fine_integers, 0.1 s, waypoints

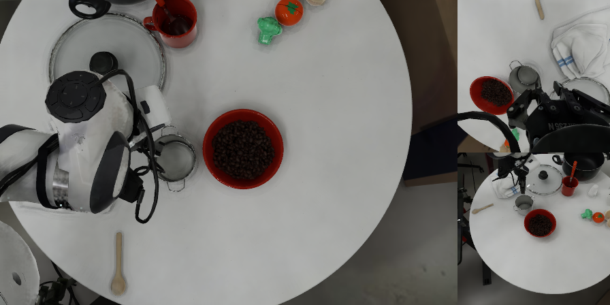R 542 0 98, -3 -5 -100, 7 100 -5, 35. Camera 478 -192 979, 12 3 -99, 30 -95 1
54196,-11,9770,-1130,-31103,821,3455

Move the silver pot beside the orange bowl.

53980,-82,10167,-1438,-31278,487,3408
